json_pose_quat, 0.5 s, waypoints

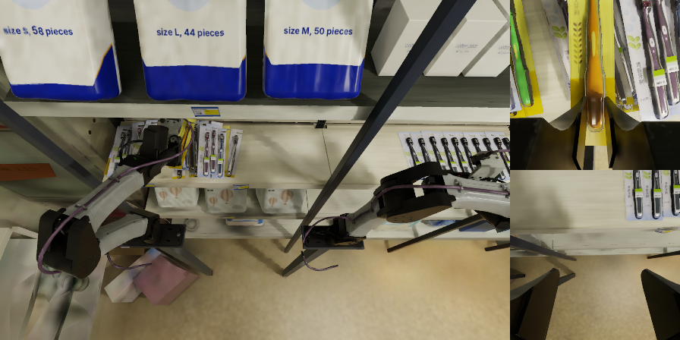R 99 -591 228, 82 -2 -58, -2 -100 0, 87. L 272 245 108, 74 -10 -67, -14 -99 -1, 18. Camera -197 -26 898, 46 -1 -89, 1 -100 2
{"right": {"position": [0.099, -0.591, 0.228], "rotation": [0.006, 0.888, -0.007, 0.459], "gripper": 0.087}, "left": {"position": [0.272, 0.245, 0.108], "rotation": [0.024, 0.910, -0.066, 0.408], "gripper": 0.018}}

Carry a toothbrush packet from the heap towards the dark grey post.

{"right": {"position": [0.129, -0.573, 0.176], "rotation": [0.029, 0.905, -0.160, 0.392]}, "left": {"position": [0.275, 0.078, 0.115], "rotation": [0.150, 0.846, -0.335, 0.387], "gripper": 0.000}}
